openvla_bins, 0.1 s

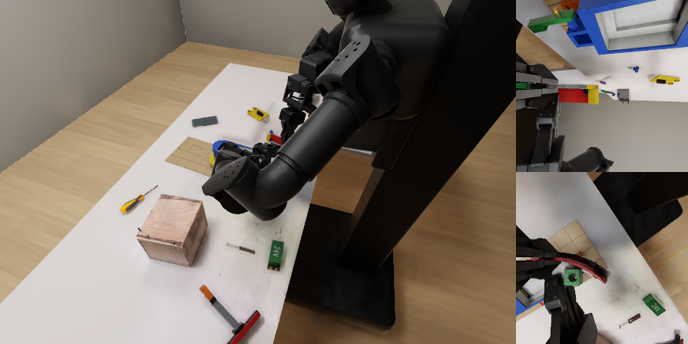R 107 -121 1008, -18 83 53, -79 19 -58, 4. L 69 -88 998, 57 -34 75, 14 -86 -49, 7. Camera 851, 0 -68 -73

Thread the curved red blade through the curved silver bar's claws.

128 128 128 128 129 128 0 128 128 128 128 128 128 0
